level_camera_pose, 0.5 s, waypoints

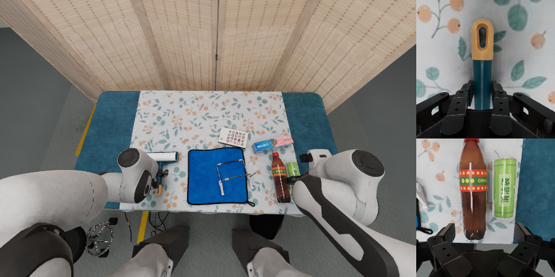R 366 710 100, 0 100 0, 100 0 2, 85. L -261 835 152, 1 100 0, -100 1 -3, 25. Camera 863, -2 92 39, 100 2 0
R592678275500600500600500502085 L435709288501600500400501497025

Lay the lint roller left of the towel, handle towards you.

L435709288501600501400501498055
